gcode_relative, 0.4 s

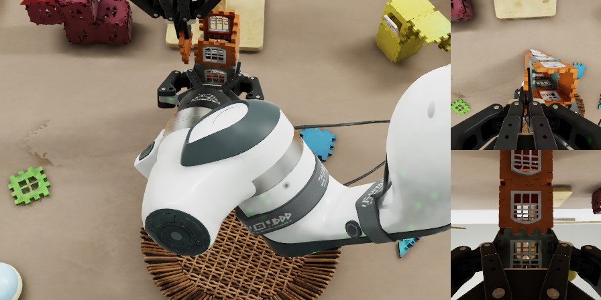R 567 35 112, 91 -7 -41, 7 100 0, 54. L 564 79 201, -2 -9 -100, -8 -99 9, 6. Camera -7 2 867, 50 2 -86, 4 -100 0

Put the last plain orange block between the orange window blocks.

T1 G91 G1 X0.0 Y0.0 Z0.0 A0.0 B0.0 C0.0 S14.8
T2 G91 G1 X0.0 Y0.0 Z0.0 A0.0 B0.0 C0.0 S0.0
